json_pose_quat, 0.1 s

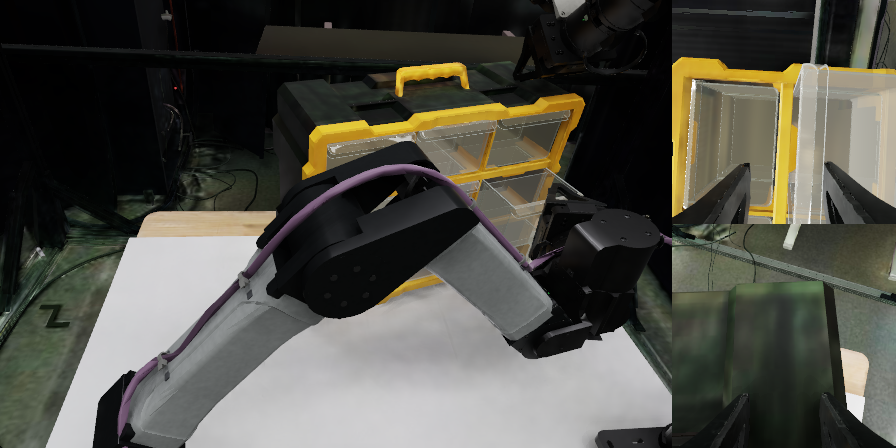R 409 -201 326, 64 18 -74, 26 -97 0, 36. L 253 -201 207, 98 -20 3, 2 -7 -100, 36. Camera -229 145 554, 78 -10 -61, -8 -100 5
{"right": {"position": [0.409, -0.201, 0.326], "rotation": [0.048, -0.926, -0.121, -0.355], "gripper": 0.036}, "left": {"position": [0.253, -0.201, 0.207], "rotation": [0.436, -0.457, 0.525, -0.570], "gripper": 0.036}}

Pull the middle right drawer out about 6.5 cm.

{"right": {"position": [0.409, -0.203, 0.309], "rotation": [0.042, -0.937, -0.119, -0.326]}, "left": {"position": [0.248, -0.202, 0.193], "rotation": [0.444, -0.448, 0.539, -0.559]}}
